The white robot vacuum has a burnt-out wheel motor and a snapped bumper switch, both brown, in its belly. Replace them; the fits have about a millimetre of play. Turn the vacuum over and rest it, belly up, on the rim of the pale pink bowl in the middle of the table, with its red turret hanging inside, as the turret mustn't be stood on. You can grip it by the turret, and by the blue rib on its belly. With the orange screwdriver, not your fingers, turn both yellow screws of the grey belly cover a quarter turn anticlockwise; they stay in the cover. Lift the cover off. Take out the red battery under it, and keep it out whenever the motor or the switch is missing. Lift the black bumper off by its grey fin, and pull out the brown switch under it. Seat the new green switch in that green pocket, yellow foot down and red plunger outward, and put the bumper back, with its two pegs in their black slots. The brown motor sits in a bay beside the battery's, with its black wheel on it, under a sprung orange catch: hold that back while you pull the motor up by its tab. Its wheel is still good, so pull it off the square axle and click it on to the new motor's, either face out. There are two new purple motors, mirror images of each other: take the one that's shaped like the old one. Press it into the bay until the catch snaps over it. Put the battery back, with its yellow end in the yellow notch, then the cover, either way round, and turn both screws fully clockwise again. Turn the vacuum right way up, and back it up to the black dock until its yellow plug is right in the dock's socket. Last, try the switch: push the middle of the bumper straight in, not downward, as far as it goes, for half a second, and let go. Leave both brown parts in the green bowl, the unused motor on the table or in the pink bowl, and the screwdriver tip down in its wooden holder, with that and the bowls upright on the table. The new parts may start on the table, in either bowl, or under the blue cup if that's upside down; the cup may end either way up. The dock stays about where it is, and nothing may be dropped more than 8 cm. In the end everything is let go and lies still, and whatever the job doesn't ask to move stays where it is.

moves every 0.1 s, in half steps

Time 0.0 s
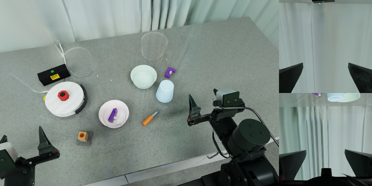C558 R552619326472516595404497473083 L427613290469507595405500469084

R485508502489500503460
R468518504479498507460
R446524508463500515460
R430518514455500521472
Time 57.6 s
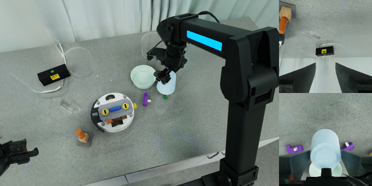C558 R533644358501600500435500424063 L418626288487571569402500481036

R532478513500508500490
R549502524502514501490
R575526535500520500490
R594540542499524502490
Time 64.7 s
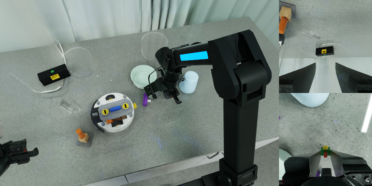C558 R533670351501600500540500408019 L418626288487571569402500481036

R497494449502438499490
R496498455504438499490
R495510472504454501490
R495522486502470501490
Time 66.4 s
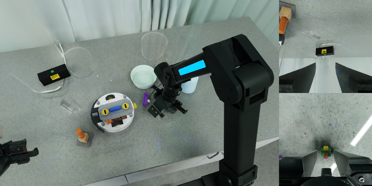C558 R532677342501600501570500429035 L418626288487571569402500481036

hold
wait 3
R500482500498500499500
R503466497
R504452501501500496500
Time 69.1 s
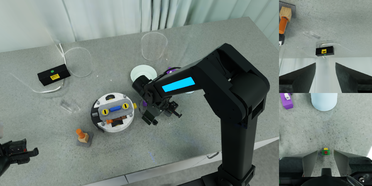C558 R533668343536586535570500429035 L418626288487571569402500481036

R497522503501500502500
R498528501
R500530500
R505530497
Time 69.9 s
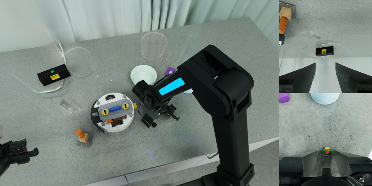C558 R533676343536586536570501429028 L418626288487571569402500481036

R503502497498500499465
R504502495498500499478
R504502495498500499481
R504502495498500499481
R503502497498500499481
R503502497
R501502496
R504482495
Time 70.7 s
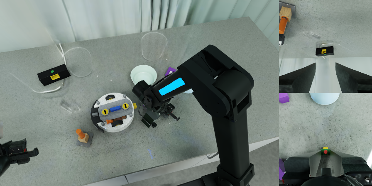C558 R533675343536586536570500429019 L418626288487571569402500481036

R506464491496500499490
R503442497
R499432502
R494428509507506506490
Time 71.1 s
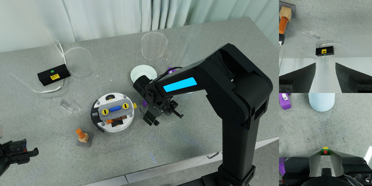C558 R534665342537586535570499428019 L418626288487571569402500481036

R491432512514512510490
R489452516529532522490
R486468521542546534490
R490482522551558543490
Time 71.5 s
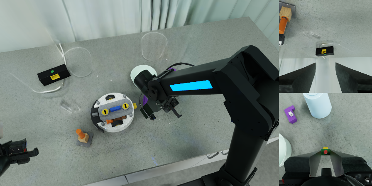C558 R533658343532585542553520418019 L418626288487571569402500481036

R489486524553564548490
R487488524553566550490
R487488525552564552490
R489486524551562555490
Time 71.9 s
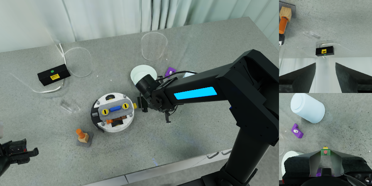C558 R533658345528580554509554416019 L418626288487571569402500481036

R489484526550562559490
R489484526550562561490
R489484526549562563490
R489482524549560565490
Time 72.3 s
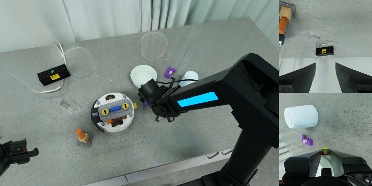C558 R532658346523573564460567438019 L418626288487571569402500481036

R489482524548558567490
R489482524548556569490
R491482525547556571490
R491480525545554572490
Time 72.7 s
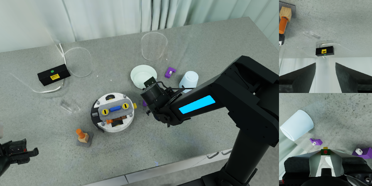C558 R531658348519565574420554474019 L418626288487571569402500481036

R491478525544554574490
R492484523544552576490
R492490521544550576490
R495510519537542564490
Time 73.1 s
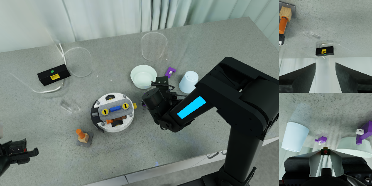C558 R530660350517556581402517509019 L418626288487571569402500481036

R495526517532532550490
R499546512521520529490
R500556508513512514490
R500542508509506506490
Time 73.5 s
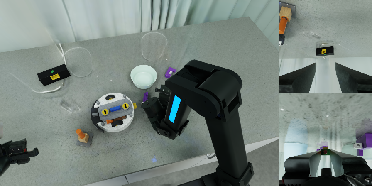C558 R530672350517553583402502519019 L418626288487571569402500481036

R497526510507504504490
R497514510508504502490
R500512508506504502490
R500502508508504502490
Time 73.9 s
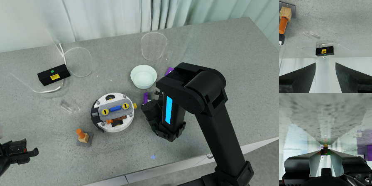C558 R530676351518551584402501521019 L418626288487571569402500481036

R499500504
R499500502502500501517
R498500501500500500517
R498500501500500500514
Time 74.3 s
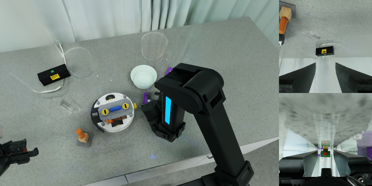C558 R530677351518552584402501520034 L418626288487571569402500481036

R499494504
R499494504
R499494504
R499494504
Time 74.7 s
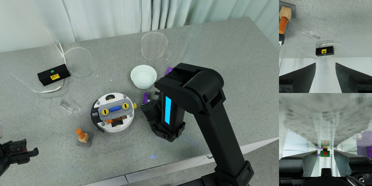C558 R530677351518551584402501521035 L418626288487571569402500481036

R501496502
hold
hold
hold
R501482498 L512506508495508503500
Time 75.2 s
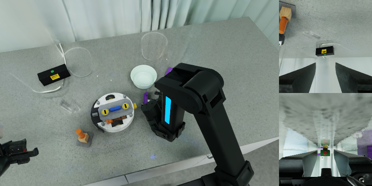C558 R530676351518551584402500521035 L418627288487571569402500482036

R502466494497498497500 L525510515488514505500
R513456481487492494500 L545516531481526509500
R527458470475486491500 L559520541475536510500
R546452452463474490500 L580526551468546512500
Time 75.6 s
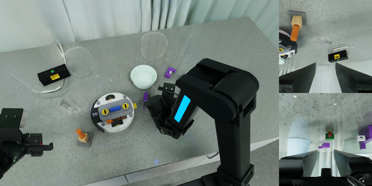C558 R533665349515556581401503516035 L428630295498579561400495502036

R559444437453466489500 L592530558465554513500
R567434429455458492500 L600532560463560515500
R567426423457452497500 L600534558462562517500
R566422425470450502500 L599534556461566521500
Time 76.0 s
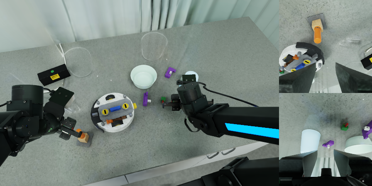C558 R547648338499572569400504494035 L448636308510592538410492542036

R561416427479448507500 L599534556463568523500
R554422438492452508500 L597532555463570523500
R545420450502456509500 L595532553464572525500
R534434468507468504500 L586532548467568524500
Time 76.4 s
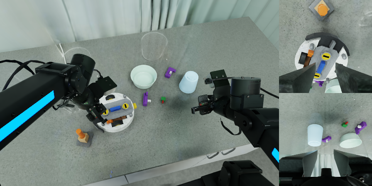C558 R560633329481573565404499473035 L467641322508599514438494578036

R528446483510476501500 L580532542469564523500
R510470492506484500500 L561536533477550517500
R496482499504488501500 L547538525484540512500
R490490499503492503500 L522540510490522508500
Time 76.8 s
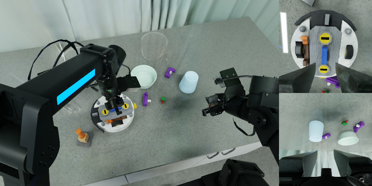C558 R563629328477572565406500467035 L479647330502600502464499593036

R491490502503494503500 L507544498493510504500
R491490502503496503500 L500530494495504503500
R491490502503496503500 L500518494
R493492502 L498508493
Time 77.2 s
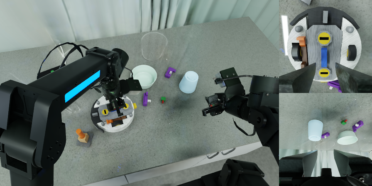C558 R562628328476571566406500465035 L480651330501600501466500594036

R496494501 L498508491
R498496501 L498508491
L498508491
L498506491
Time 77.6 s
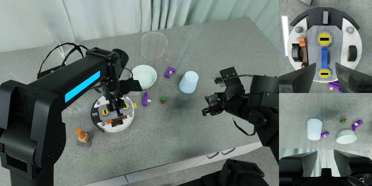C558 R562627328475571566406500465035 L480651330501600500467500594036

L500506494
L501504498
hold
hold
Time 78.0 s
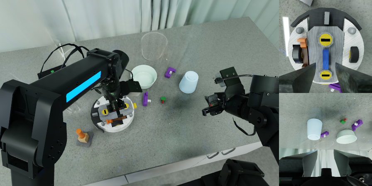C558 R562627328475571566406500465035 L480652330500600499467501594036

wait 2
L501508502
L503520503502500499500
L502528501
L500530500500500500500
L499518502
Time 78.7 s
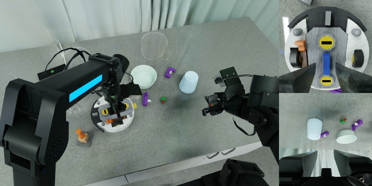C558 R562627328475571566406500465035 L480656329500600499467501594036

L499508502
L501500502502500501464
L499500502502500501464
L501500502501500498478
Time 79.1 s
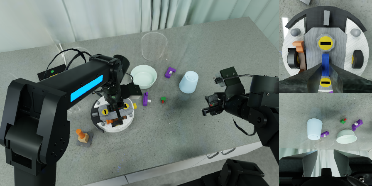C558 R562627328475571566406500465035 L480657330500600499467500594012

L502500501501500498489
L501500498501500498489
L501500498501500498489
hold
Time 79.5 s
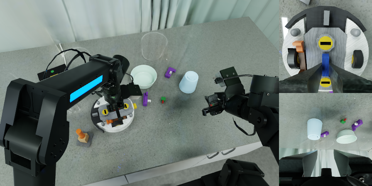C558 R562627328475571566406500465035 L480657329500600500467500595012

hold
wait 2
L501486496498500499490
L500470494
L499458496498500501490
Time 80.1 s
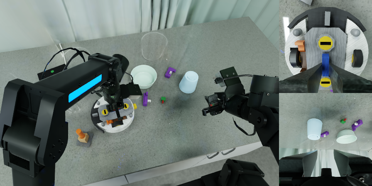C558 R562627328475571566406500465035 L480654329501600499467501595012

L500450500
L499450502
L499450502
R484506500495492495505 L482460505502494501490
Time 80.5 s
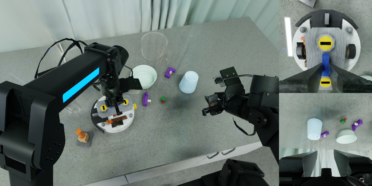C558 R561627328474571566407500464035 L479646329501600498467502594012

R466512501493484488505 L466472510504488501490
R442522501487472480500 L430482520504476501490
R423530502483464477500 L406488524501470502490
R399536499481452472500 L381492528501462502490
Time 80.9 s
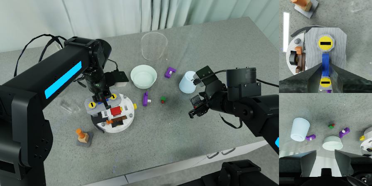C558 R548631328469579553418506443039 L466644332502600499453502588012

R384538500478446467500 L372494528501458502490
R376540499478440465500 L367496530501456502490
R379542496479438463500 L368498528499456502490
R382542493479436461500 L368498526498456501490
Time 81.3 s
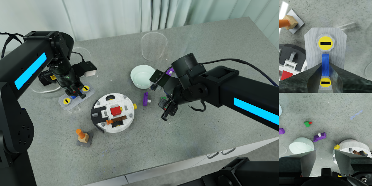C558 R522638329470591528450510414039 L441643338502600499430502571012

R384542491480434459500 L368498526498456501490
R386542492482430458500 L377506527499458502490
R391544491485428457500 L385512527501460502490
R396542493486430459500 L417536525503472503490
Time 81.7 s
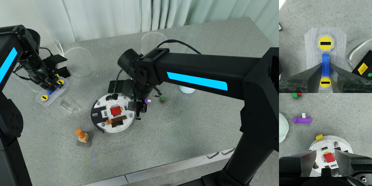C558 R497644329485598508495507400039 L417646343502600500414501550012

R402540494488432461500 L438556521503480503490
R424542496490446468500 L471576517503490503490
R441544496492456475500 L484586514503494503490
R476548498495476482500 L494586509
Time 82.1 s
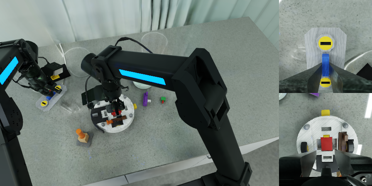C558 R479651331497600502528502404039 L412660344502600500411501545012

R499550496497490489500 L494582507501498502490
R511534497498498493500 L495560505
R511520497 L495542505499500502490
R514514495498500493500 L495528503
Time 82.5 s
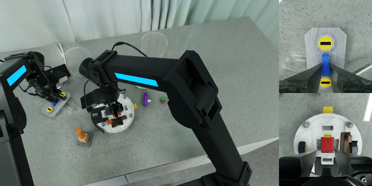C558 R479655331498600501531502405039 L413671344502600499410502544012

R514512495496500493500 L495524503
R514512495496500493500 L495514503
R514512495498500493500 L495508503
R511508497 L496504501499500504517
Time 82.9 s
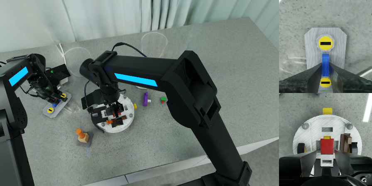C558 R479656330500600501531501405039 L412673344502600499410502545013

R507506498 L495504503499500504517
R502502499 L495504503499500504514
R502502499 L496502501
hold
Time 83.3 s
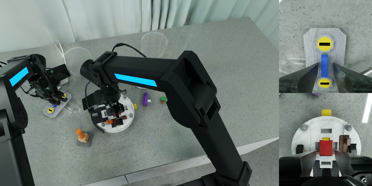C558 R480656330501600501531500405039 L412674344501600499410502545028

hold
hold
hold
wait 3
R499512498 L500486500
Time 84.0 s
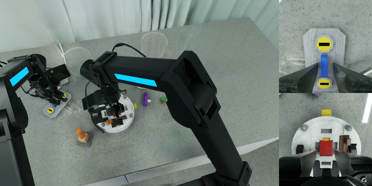C558 R480656330501600501531500405039 L412674344500600499410501544028

R497522495 L501474498
R499530496 L501466498
R501530498 L499462502
R500518500 L499476502
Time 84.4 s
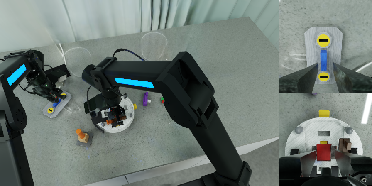C558 R481661329502600500531500405039 L412669344500600499410500545028

R498506501 L501488498
R498500501499502502461 L501494496
R498500499499502502461 L501496498
R499500498498500501471 L501496498
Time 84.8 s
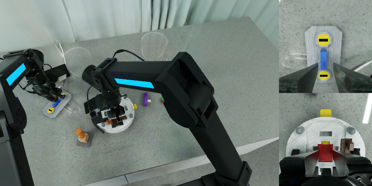C558 R480662330501600501531501405029 L412668344500600499410501545028

R498500499498502501471 L501494498
R498500499498500501471 L501496498
hold
hold
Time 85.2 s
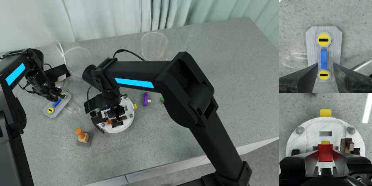C558 R480662330501600500531500405029 L412668344500600499410501545028

R501484496
R504470495499500498490
R503458497
R502450499
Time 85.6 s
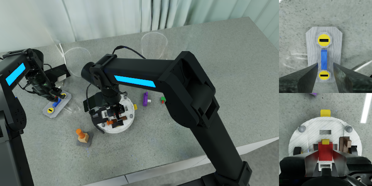C558 R481657329502600499531499405029 L412668344500600499410501545028

R502450499
R502450499
R503448503 L502482499500500500505
R507444506501502502490 L503466497500502500505
